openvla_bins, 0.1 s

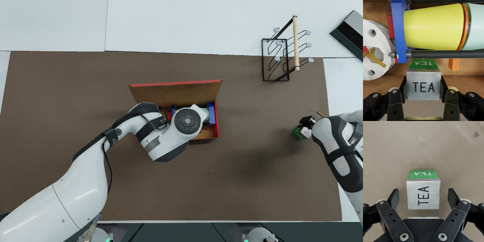R 576 49 840, -2 15 99, 75 66 -9, 80. L 3 52 800, -4 15 99, 100 -5 5, 51. Camera 882, 2 -15 -99

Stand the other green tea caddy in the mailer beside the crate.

128 128 128 128 128 128 118 128 128 130 128 128 128 30
